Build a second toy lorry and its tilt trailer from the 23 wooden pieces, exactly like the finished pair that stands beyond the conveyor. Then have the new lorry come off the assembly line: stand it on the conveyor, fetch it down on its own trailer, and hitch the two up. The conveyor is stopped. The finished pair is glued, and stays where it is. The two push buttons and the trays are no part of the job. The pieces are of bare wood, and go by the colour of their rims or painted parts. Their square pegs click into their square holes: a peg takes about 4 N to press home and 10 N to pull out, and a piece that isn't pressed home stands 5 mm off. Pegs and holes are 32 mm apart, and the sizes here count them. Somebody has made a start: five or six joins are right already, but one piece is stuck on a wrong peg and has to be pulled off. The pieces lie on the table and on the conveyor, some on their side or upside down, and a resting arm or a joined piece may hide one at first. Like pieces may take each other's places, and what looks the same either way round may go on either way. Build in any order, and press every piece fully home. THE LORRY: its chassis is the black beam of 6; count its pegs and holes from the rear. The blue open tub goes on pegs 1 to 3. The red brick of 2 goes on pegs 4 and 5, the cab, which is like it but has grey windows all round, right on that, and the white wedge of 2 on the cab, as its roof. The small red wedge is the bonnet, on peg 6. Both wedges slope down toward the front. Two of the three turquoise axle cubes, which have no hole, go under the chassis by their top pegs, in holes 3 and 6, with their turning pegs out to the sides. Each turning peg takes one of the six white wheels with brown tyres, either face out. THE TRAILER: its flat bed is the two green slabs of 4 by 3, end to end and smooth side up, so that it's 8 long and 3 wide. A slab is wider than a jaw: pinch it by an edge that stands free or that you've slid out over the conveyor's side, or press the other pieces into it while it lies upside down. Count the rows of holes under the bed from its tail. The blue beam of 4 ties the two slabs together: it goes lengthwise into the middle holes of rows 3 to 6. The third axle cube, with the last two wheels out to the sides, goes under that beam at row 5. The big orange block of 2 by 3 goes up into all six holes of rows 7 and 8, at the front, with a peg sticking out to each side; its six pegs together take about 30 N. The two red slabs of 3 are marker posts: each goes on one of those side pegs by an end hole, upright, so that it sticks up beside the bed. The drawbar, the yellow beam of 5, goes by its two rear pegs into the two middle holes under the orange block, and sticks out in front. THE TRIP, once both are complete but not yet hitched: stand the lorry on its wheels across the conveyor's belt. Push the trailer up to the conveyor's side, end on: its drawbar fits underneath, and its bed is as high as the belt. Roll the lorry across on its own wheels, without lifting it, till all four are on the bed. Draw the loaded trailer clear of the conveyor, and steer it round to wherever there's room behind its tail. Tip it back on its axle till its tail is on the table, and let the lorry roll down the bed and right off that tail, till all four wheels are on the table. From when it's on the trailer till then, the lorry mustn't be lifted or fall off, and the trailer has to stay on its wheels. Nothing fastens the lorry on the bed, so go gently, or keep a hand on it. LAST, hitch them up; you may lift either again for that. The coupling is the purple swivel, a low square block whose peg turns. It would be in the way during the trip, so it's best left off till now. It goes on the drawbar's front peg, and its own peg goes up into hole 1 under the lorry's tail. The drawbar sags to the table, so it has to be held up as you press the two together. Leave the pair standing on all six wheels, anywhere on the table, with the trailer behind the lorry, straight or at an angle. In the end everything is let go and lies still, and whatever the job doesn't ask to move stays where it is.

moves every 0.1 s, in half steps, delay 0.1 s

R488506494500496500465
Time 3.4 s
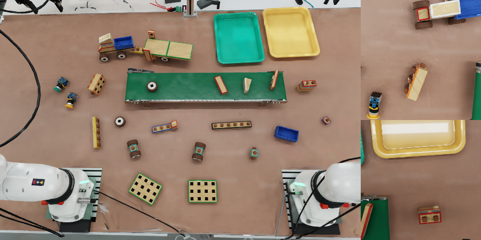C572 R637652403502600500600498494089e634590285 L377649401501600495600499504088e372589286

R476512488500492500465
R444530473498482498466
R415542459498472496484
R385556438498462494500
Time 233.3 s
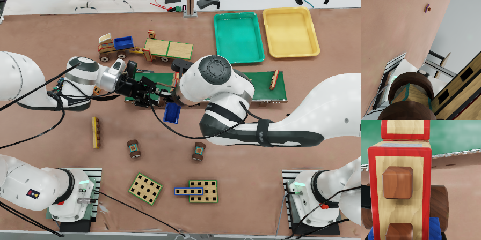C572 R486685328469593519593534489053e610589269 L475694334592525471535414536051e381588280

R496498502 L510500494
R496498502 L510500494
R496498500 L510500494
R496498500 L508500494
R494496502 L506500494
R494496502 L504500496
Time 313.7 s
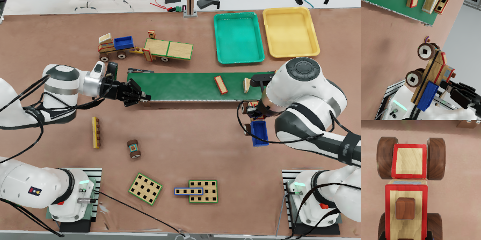C572 R569700319503600503600497497032e643587237 L463690335594533488534415540000e374584261

R575476553496586510490
R575478555498586510490
R575480555498586508490
R575484557498586508490
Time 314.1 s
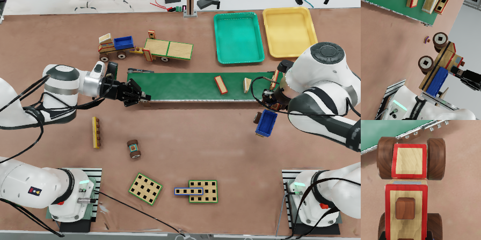C572 R583699328503600502588498453032e642588233 L463690335594533488534415540000e374584261

R577486559498584508490
R577488561498584508490
R577488565500584508490
R575492569500586508490
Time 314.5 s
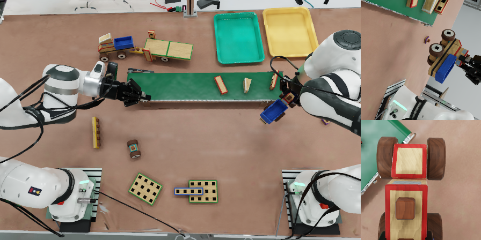C572 R598699336503600501559499419032e638588231 L463690335594533488534415540000e374584261

R573494575500586506490
R573500581500584506490
R573506587500584506490
R575512593498584506490
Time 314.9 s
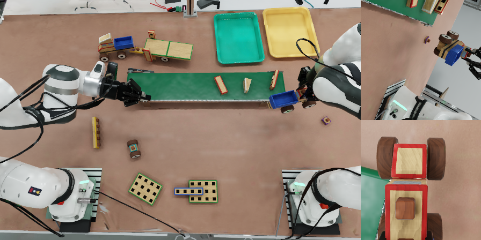C572 R611699342502600501517501401032e634588232 L463690335594533488534415540000e374584261

R577518595498584506490
R579522597498582504490
R581526599498582504490
R581532597498580504490
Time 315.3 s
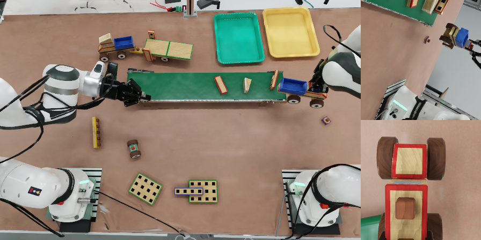C572 R624701351502600501472502404032e631586240 L463690335594533488534415540000e374584261

R583536597498580504490
R581546593498576504490
R581554591498574502490
R573566585498566502490
